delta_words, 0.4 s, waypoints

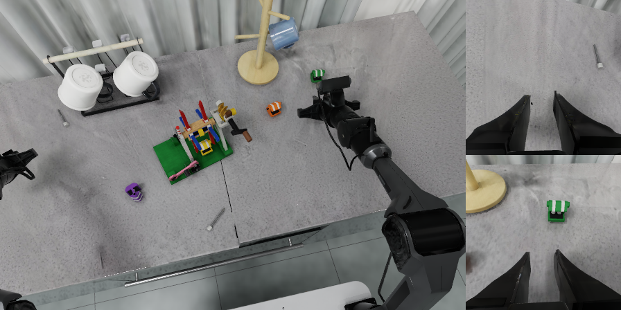R 239 708 476, -12 61 78, 99 -2 17, 26. L -537 654 266, -39 74 54, 81 0 58, 25. Camera 759, -1 92 40, 100 1 0

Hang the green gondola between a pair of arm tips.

R right 15 down 3 away 54 tipnear 1 cw 3 tipleft 2 open 1 L tipaway 0 open 1
